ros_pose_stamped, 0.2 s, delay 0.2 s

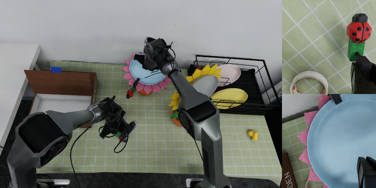R 500 -93 228, 35 2 -93, -30 -94 -13, 0. L 253 53 86, -2 1 -100, -79 61 2, 12. Camera 5 -2 893, 47 -7 -88, -1 -100 8
right_pose: {position: {x: 0.4997, y: -0.0927, z: 0.2285}, orientation: {x: -0.970, y: 0.162, z: -0.176, w: 0.039}}
right_gripper: {position: 0.0000}
left_pose: {position: {x: 0.2526, y: 0.0528, z: 0.0860}, orientation: {x: 0.443, y: -0.897, z: -0.010, w: 0.008}}
left_gripper: {position: 0.0117}

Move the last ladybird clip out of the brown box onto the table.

right_pose: {position: {x: 0.4998, y: -0.0927, z: 0.2285}, orientation: {x: -0.970, y: 0.162, z: -0.177, w: 0.039}}
left_pose: {position: {x: 0.2539, y: 0.0409, z: 0.0527}, orientation: {x: 0.421, y: -0.907, z: -0.003, w: 0.003}}
left_gripper: {position: 0.0000}
